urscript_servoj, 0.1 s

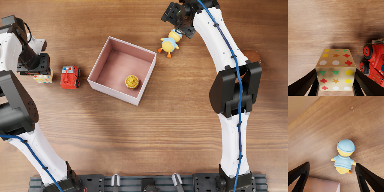R joints 15 137 129 -57 0 45, 550 -107 125, 40 12 -91, -45 -84 -30, 77. L joints 19 123 96 -62 -1 18, 390 382 62, 1 1 -100, 2 -100 -1, 49. Camera 29 25 884, 31 -1 -95, -1 -100 1
servoj([0.2640, 2.3928, 2.2460, -0.9879, -0.0068, 0.7825]) # right
rq_move(49) # right
servoj([0.3267, 2.1517, 1.6803, -1.0865, -0.0120, 0.3124]) # left
rq_move(124) # left

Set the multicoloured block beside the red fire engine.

servoj([0.2641, 2.4009, 2.2515, -0.9925, -0.0065, 0.7819]) # right
rq_move(47) # right
servoj([0.3291, 2.1522, 1.6808, -1.0829, -0.0115, 0.3148]) # left
rq_move(241) # left
